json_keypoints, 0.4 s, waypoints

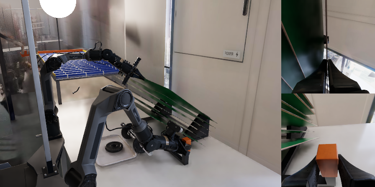R 489 -215 100, 93 5 -36, 3 -100 -6, 32. L 454 119 341, 76 -35 -55, 59 -1 81, 2. Camera -114 -886 610, 46 84 -29, 87 -48 0
{"right": {"points": [377.4, -221.5, 144.0, 488.2, -189.4, 102.0, 489.8, -240.9, 98.7]}, "left": {"points": [363.2, 160.9, 407.9, 460.4, 118.9, 350.5, 447.3, 119.2, 332.3]}}

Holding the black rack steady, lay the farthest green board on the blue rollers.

{"right": {"points": [377.4, -221.5, 144.0, 488.7, -205.2, 101.0, 489.3, -225.1, 99.7]}, "left": {"points": [286.2, 156.7, 464.8, 385.2, 111.3, 413.4, 374.5, 111.6, 396.5]}}
